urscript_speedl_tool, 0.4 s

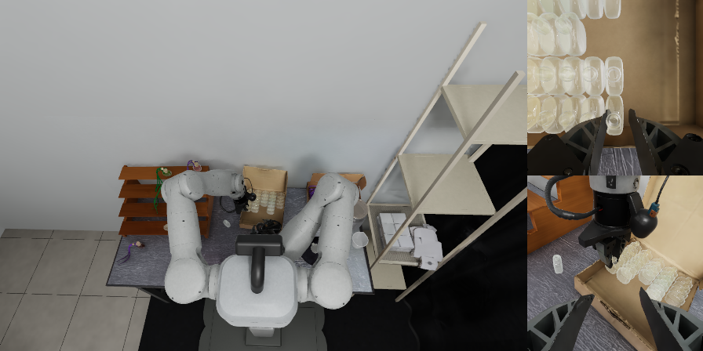R -42 1142 485, -33 59 74, 83 -20 52, 51. L -107 1270 626, 19 98 1, -16 4 -99, 24. Camera 1308, -1 84 54, 100 2 0

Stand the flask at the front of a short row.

speedl(in_tool([0.000, 0.000, 0.000, 0.00, 0.00, 0.00]), a=5) # right
rq_move(94) # right
speedl(in_tool([0.006, 0.000, -0.038, 0.00, 0.00, 0.00]), a=5) # left
rq_move(183) # left
